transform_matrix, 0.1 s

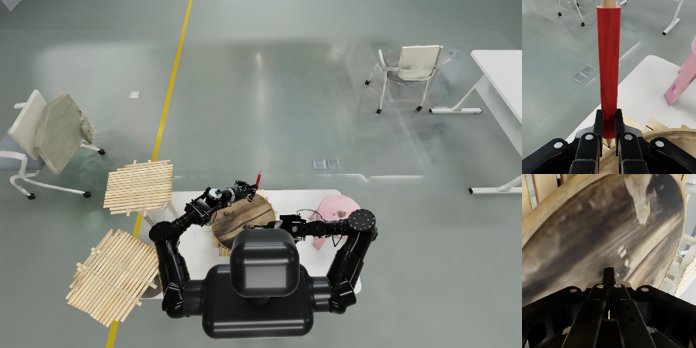R 306 12 286, 25 68 -69, -11 73 68, 0. L 513 4 315, 51 -71 -49, -79 -61 5, 13. Camera -95 5 1431, 52 -3 -85, -2 -100 2
right matrix: -0.962 -0.108 0.251 0.306 0.096 0.729 0.678 0.012 -0.256 0.676 -0.690 0.286; gripper: 0.000
left matrix: 0.332 -0.793 0.511 0.513 -0.366 -0.607 -0.705 0.004 0.870 0.047 -0.492 0.315; gripper: 0.013

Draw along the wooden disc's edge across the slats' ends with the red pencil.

right matrix: -0.965 -0.099 0.244 0.304 0.094 0.738 0.668 0.009 -0.246 0.667 -0.703 0.280
left matrix: 0.356 -0.766 0.536 0.521 -0.353 -0.641 -0.682 0.031 0.865 0.054 -0.498 0.314; gripper: 0.000
